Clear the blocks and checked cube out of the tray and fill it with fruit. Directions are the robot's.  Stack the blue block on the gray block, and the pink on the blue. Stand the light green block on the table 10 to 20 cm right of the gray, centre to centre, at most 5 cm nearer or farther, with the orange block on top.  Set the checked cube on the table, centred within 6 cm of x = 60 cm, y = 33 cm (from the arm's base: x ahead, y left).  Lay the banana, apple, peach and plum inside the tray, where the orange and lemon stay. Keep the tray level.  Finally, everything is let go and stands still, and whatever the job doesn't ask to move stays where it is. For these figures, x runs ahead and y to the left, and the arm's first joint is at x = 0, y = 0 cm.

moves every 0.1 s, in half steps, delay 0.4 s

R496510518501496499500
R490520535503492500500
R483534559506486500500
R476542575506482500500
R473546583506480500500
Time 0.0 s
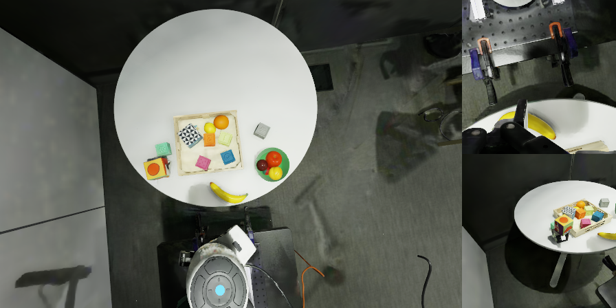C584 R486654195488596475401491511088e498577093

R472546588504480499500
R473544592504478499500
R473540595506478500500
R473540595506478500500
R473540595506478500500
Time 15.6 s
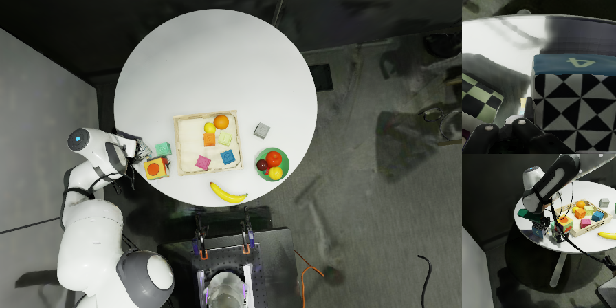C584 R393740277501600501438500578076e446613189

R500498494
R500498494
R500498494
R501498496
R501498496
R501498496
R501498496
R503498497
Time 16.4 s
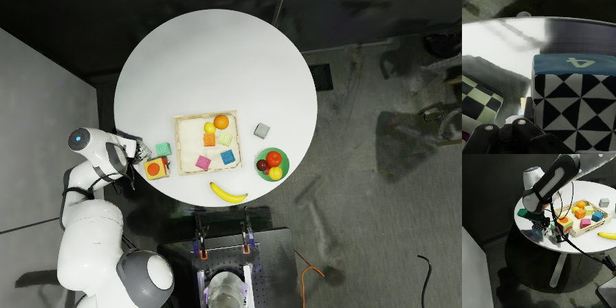C584 R393740277500600500438500578076e446613189

R503498497
R503498497
R503498497
R503506503
R500514508501500501490
R500522508
R500528508
R500528511
R497526514
R496518516503500503514
R493512518504500504512
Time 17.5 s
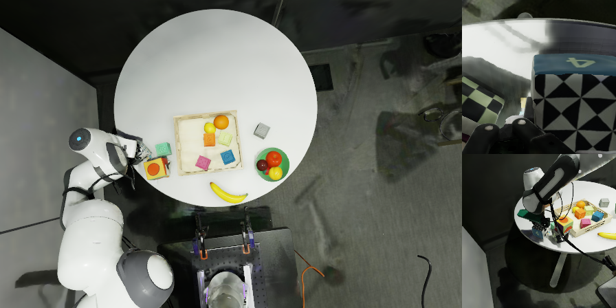C584 R393741277500600500437500578076e446614189

R493508518504500504512
R493508518504500504506
R494508517
R494508517
R494508517
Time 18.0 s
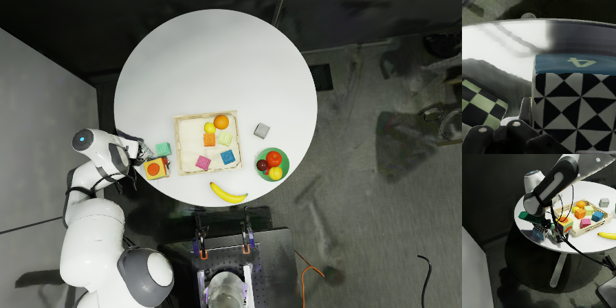C584 R394744276501600499437502578085e446615190

R494508517
R494508517
R493508516
R494508514
R507478496499502499500
R518448479494500494500
R517406477494500494500
R520368477494500494500
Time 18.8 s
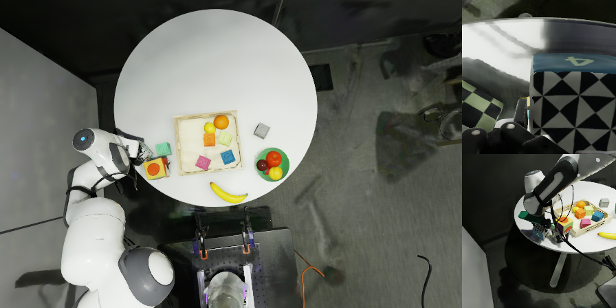C584 R393744277500600499437500578088e446615190

R523344480497506494495
R530334479497510494495
R551346477497518492491
R569360476499526490494
R589394479499528490491
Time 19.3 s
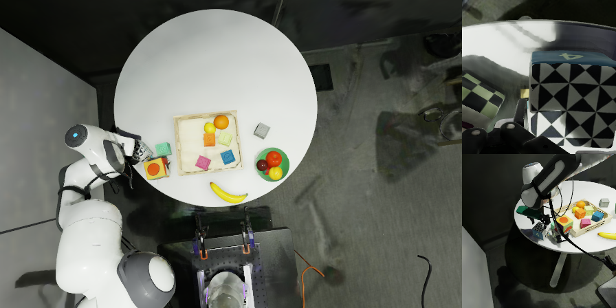C584 R392733277499600498437501578087e448611188

R600422479499528490495
R607452483499526490492
R609468487500526492495
R609482493500526494500
R607488497501528496500
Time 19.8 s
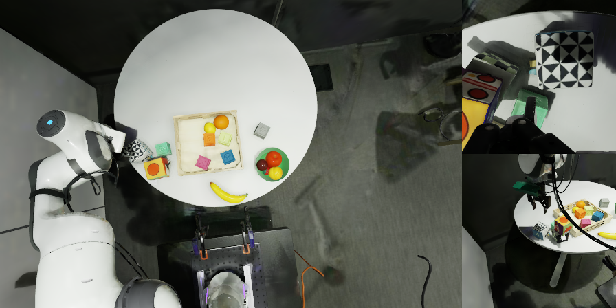C584 R398707279498600498446501584074e454597183

R606496501503528497500
R602500503504528499500
R599504500504526499500
R599506497504526499500
R598508493503528500500
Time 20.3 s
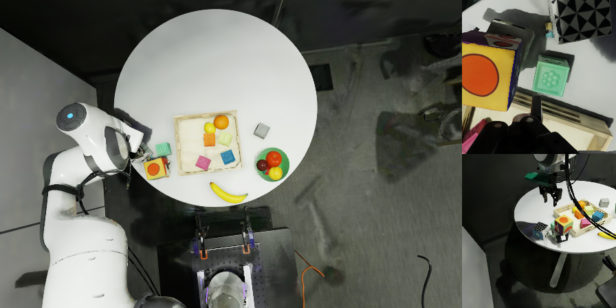C584 R415703281500600498459502591067e460591181

R596510491501528501500
R596512491501528501500
R595512493501528501500
R593516494503528500500
R592518493503528500500
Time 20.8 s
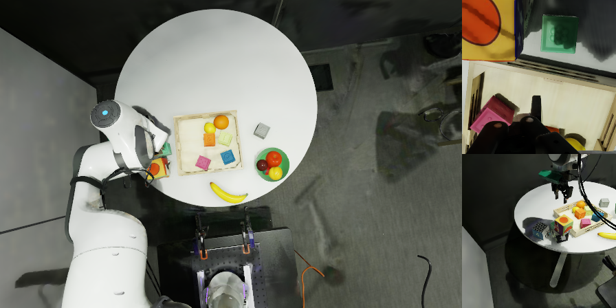C584 R433706285500600499472501596067e465589181

R591520494503528500500
R591522494500528500500
R589524496500528500500
R588528500501528499500
R588534503503528500500
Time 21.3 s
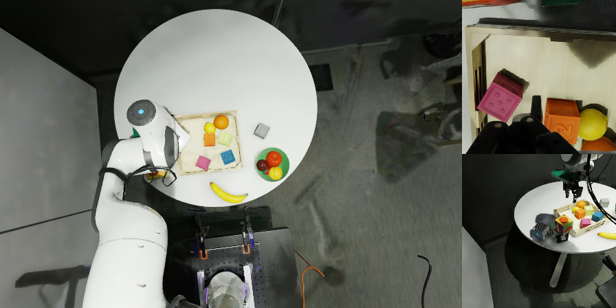C584 R451710286500600499486501599067e469588183

R586540504501526499500
R588544506501526499500
R586544507501526499500
R585546508501526499500
R585548508503526497500
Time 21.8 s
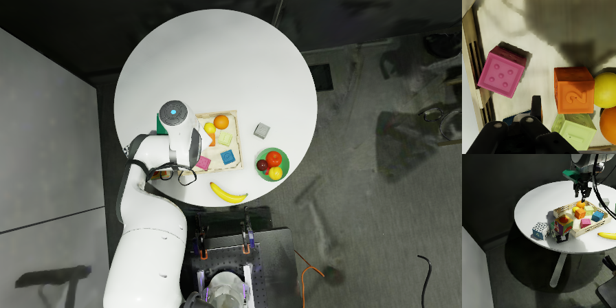C584 R468715287499600499501501600067e473589185

R583550510503526497500
R579550511503526497500
R557538508500520497500
R547536510500518497500
R537536514501516499500
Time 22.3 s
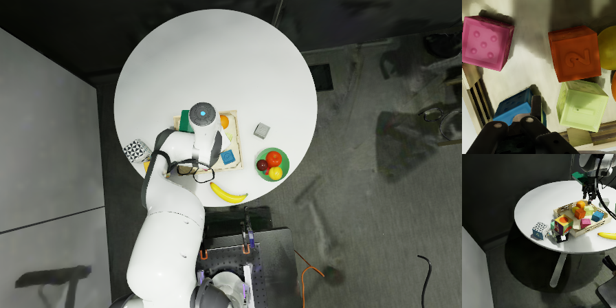C584 R483723289499600499515501599067e476592190

R534536517503516497500
R530530516503514497500
R520530514503512497500
R510528513501508499500
R504524513501508499500
